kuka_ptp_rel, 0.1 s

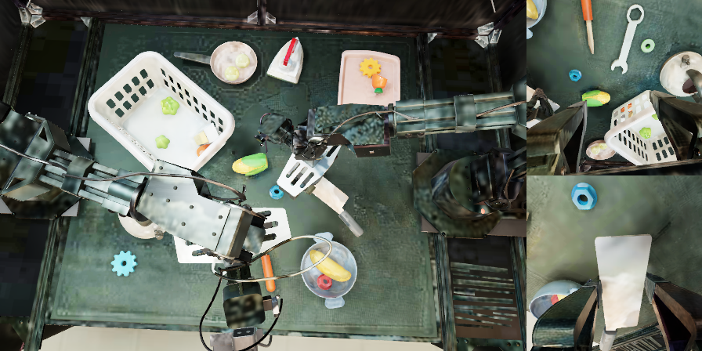R joints -1 7 17 5 72 35, -9 -124 114, -9 -10 -99, 79 -61 -2, 39. L joints -19 29 -42 5 108 59, -131 15 242, 8 3 -100, -26 97 1, 62. Camera -189 -25 795, 26 0 -97, 4 -100 1

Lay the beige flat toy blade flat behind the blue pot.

R: PTP_REL {A1 -0.15, A2 0.55, A3 2.30, A4 0.04, A5 -2.90, A6 -0.68}
R: GRIP(0.0)
L: GRIP(62.6)
